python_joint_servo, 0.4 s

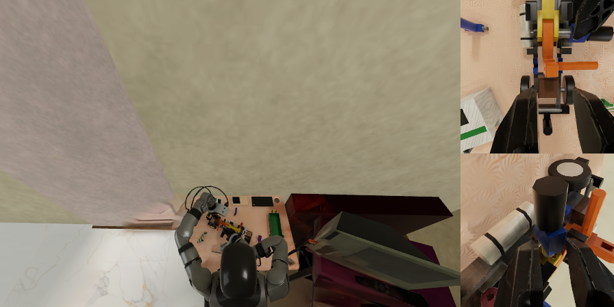R joints -67 -25 102 -20 -34 61 18, 271 58 62, 62 51 -60, 25 59 77, 18. L joints -99 52 -96 30 -34 -2 -76, 324 102 143, -14 -32 -94, -92 39 0, 23. Camera -55 50 1145, 64 0 -77, 2 -100 2
right.servo_j([-1.174, -0.431, 1.787, -0.348, -0.586, 1.063, 0.323])
right.gripper.move(0.018)
left.servo_j([-1.735, 0.911, -1.675, 0.522, -0.590, -0.031, -1.324])
left.gripper.move(0.023)

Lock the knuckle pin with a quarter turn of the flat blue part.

right.servo_j([-1.174, -0.429, 1.788, -0.351, -0.591, 1.069, 0.329])
right.gripper.move(0.031)
left.gripper.move(0.024)
